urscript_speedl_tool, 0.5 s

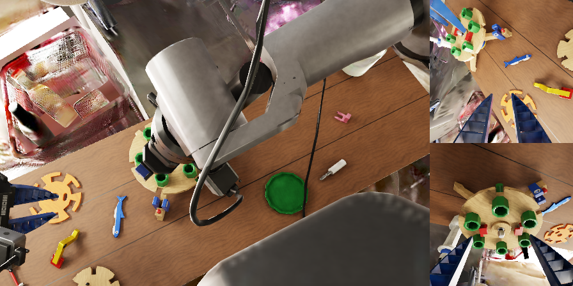R -78 604 225, -21 96 18, -68 -1 -74, 87. L -277 605 125, 56 76 33, -20 51 -84, 28. Camera 878, 0 93 36, 100 0 0

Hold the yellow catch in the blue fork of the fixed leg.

speedl(in_tool([0.001, 0.001, 0.000, 0.00, 0.00, 0.00]), a=5) # right
rq_move(37) # right
speedl(in_tool([0.008, 0.063, -0.001, -0.45, -0.17, 1.34]), a=5) # left
rq_move(187) # left
